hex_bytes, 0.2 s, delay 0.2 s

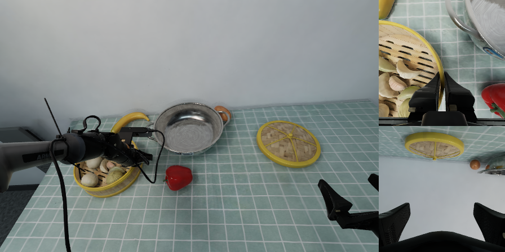R 317 367 160, -4 23 97, -100 6 -5, 99. L -219 502 324, 2 93 37, 100 1 -8, 7. Camera 548, -5 72 69, 100 7 0

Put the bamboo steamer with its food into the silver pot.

80080080080080080000086B7BE5F77EB7EF86AFFF
